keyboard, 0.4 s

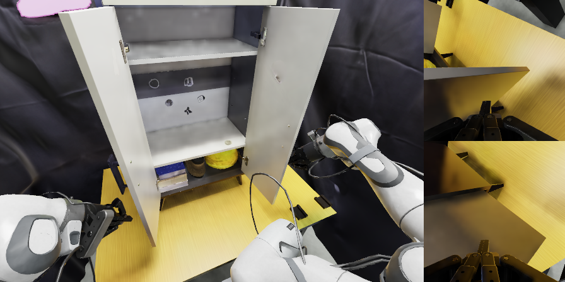R 336 604 629, -61 75 25, 59 64 -49, 0. L -287 607 358, 45 78 43, -44 61 -65, 0. Camera 940, 0 60 80, 100 0 0

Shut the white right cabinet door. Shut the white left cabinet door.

-
